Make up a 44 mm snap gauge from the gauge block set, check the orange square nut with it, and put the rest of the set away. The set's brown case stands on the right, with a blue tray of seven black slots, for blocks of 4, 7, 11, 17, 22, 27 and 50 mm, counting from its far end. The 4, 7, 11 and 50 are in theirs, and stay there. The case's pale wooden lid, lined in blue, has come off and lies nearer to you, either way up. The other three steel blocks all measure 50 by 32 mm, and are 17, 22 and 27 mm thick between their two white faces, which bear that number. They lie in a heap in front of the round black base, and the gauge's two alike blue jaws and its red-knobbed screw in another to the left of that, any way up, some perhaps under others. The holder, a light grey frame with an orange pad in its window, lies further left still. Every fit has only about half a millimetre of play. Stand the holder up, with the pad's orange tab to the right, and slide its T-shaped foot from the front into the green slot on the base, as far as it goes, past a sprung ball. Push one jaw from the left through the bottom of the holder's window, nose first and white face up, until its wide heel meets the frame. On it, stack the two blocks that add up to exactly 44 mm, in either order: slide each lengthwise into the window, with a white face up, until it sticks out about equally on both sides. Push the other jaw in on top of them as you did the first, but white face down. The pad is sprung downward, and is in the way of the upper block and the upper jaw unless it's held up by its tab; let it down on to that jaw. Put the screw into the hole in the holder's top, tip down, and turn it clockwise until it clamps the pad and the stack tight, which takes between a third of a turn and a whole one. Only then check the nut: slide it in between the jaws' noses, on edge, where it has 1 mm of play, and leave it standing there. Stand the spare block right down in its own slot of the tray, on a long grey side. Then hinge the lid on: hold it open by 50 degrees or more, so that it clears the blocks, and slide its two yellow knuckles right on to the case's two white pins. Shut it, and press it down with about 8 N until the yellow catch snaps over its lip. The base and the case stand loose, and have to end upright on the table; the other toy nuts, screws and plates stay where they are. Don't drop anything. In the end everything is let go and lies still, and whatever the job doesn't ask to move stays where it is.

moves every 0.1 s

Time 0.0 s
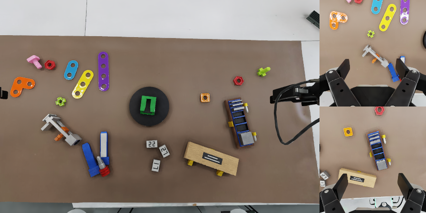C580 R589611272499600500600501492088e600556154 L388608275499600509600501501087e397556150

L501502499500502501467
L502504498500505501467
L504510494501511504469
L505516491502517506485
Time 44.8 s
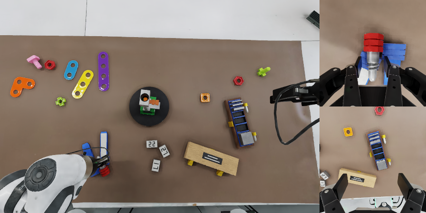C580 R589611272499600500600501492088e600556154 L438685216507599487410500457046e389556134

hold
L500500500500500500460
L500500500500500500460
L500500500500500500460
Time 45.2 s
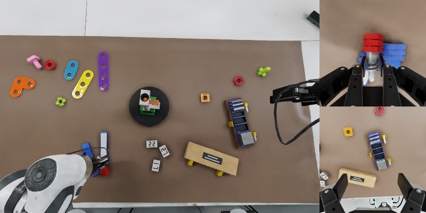C580 R589611272499600500600501492088e600556154 L438685215507599487410500457026e389556134

L500500500500500500471
L500500500500500500475
L500500500500500500476
L500500500500500500476
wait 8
L500497500
L500495500
L500488500
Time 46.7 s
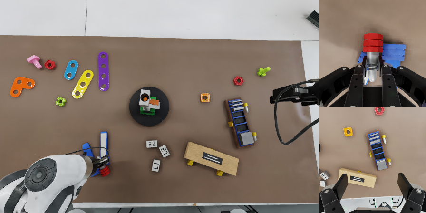C580 R589611272499600500600501492088e600556154 L438685215507599487410500457024e389556133

L500481500
L500472502
L501464504
L507462510500498501490
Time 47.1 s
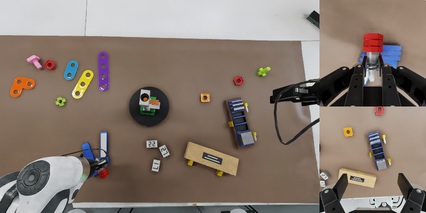C580 R589611272499600500600501492088e600556154 L439679214508599486409501457024e386556130

L513463516499497501490
L526473525498494501490
L538482532496493501490
L549498539494491501490
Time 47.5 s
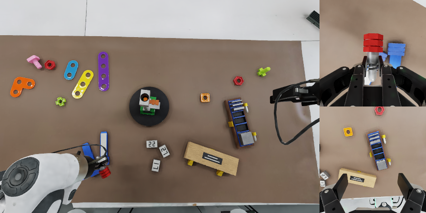C580 R589611272499600500600501492088e600556154 L445669219513598486411505454024e387557131

L555514545492491502490
L553529546492491503490
L549538545493492504490
L538541538495494504490
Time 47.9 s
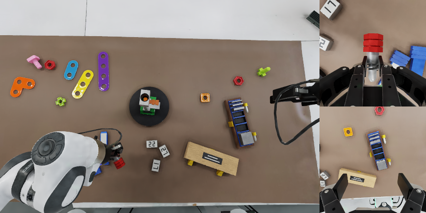C580 R589611272499600500600501492088e600556154 L458674227516597480415504448024e398556144

L528539531497495504490
L518533523498497503490
L512528517499498502490
L509522513
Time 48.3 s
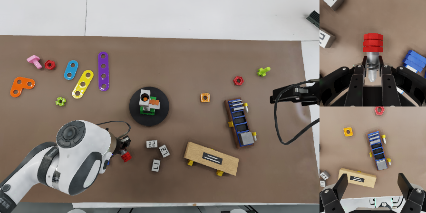C580 R589611272499600500600501492088e600556154 L462682231515596478417501445024e406557153

L508519511
L508516511
L507516510
L507515510
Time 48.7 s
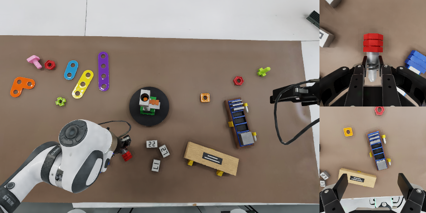C580 R589611272499600500600501492088e600556154 L462684231515596478417501445024e407557154

L507514509
L507513509
L507512509
L507512509
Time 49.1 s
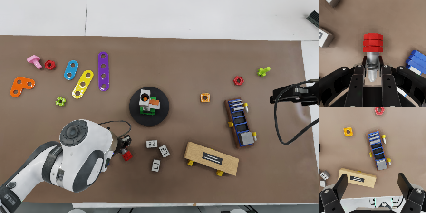C580 R589611272499600500600501492088e600556154 L462684232515596478417501445024e408558154

L507512509
L506511508
L504508507
L502504506
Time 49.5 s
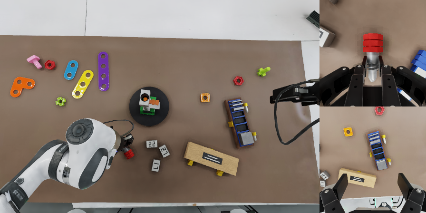C580 R589611272499600500600501492088e600556154 L464687233514597479416500445024e410558156

L500501504
L498501501
L498501500
L497501499
L497501499
L497501499
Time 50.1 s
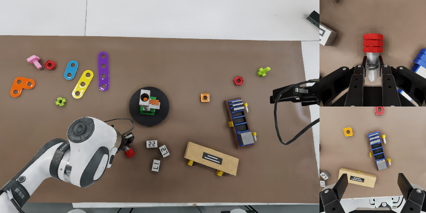C580 R589611272499600500600501492088e600556154 L464687234514597479417500445024e411559157

L498501499
L498501499
L498501498
L498501498
L499501498
L499501498
L499501498
L499501498
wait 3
L499500499500500501516
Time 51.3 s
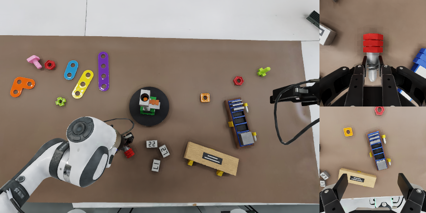C580 R589611272499600500600501492088e600556154 L464687234514597479417500445024e411559157

L500500500500500500516
L500500500500500500516
L500499501501500500509
L501493503
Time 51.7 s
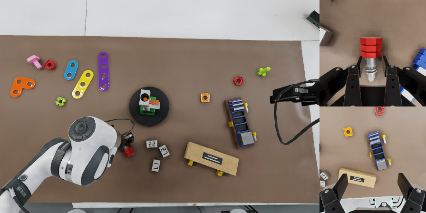C580 R589611272499600500600501492088e600556154 L463689233513596477416499445040e412559158

L501488504
L501481504
L500474505
L498467505501496500500
L495461504501492501500
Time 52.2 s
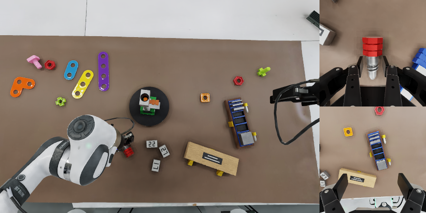C580 R589611272499600500600501492088e600556154 L464686234514596477417499444040e411559157

L490460503501485504500
L486461501501479506500
L481467499501470509500
L478473497500464510500
